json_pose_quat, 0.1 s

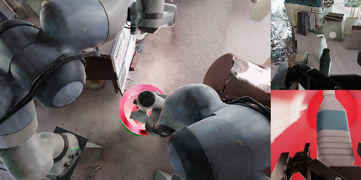R 370 11 121, 16 2 -99, -3 100 1, 88. L 629 343 525, 2 98 -22, 100 -1 4, 88. Camera 124 -16 1041, 34 13 -93, 35 -94 0
{"right": {"position": [0.370, 0.011, 0.121], "rotation": [0.079, -0.015, 0.997, 0.007], "gripper": 0.088}, "left": {"position": [0.629, 0.343, 0.525], "rotation": [0.430, -0.546, -0.558, -0.453], "gripper": 0.088}}

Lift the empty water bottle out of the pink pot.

{"right": {"position": [0.371, 0.012, 0.110], "rotation": [0.075, -0.015, 0.997, 0.007], "gripper": 0.046}}
